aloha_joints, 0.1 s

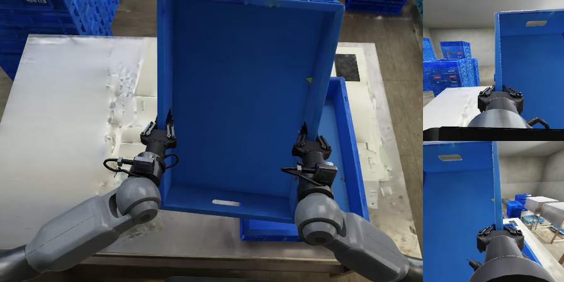R joints -11 44 -10 129 103 -33 87, 583 -193 394, 93 -8 -36, -9 -100 -2, 15. L joints -14 -28 42 -123 -97 18 -57, 610 184 394, 97 -9 -24, -9 -100 0, 16. Camera 110 47 1243, 44 1 -90, 3 -100 0
[-0.238, -0.486, 0.727, -2.144, -1.685, 0.322, -0.997, 0.18, -0.184, 0.765, -0.177, 2.249, 1.804, -0.571, 1.523, 0.16]

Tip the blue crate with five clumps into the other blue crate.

[-0.257, -0.418, 0.705, -2.122, -1.771, 0.385, -0.959, 0.00, 0.150, 0.728, -0.519, 2.187, 1.976, -0.404, 1.537, 0.00]
